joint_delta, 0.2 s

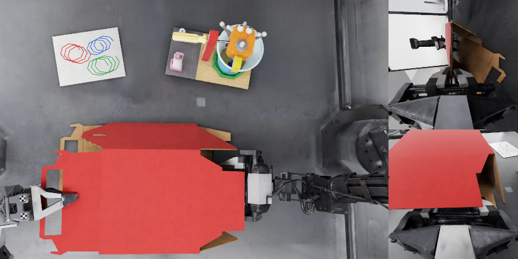R joints 24 16 65 30 -52 -7, -71 -111 21, 2 86 -50, 100 -3 0, 56. L joints -53 1 77 120 74 -79, -88 180 116, 7 -98 -17, -1 17 -99, 3. Camera 1 -9 867, 6 -7 -100, -2 -100 7

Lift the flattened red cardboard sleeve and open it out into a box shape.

R500504495499500498501 L503495500497493508497
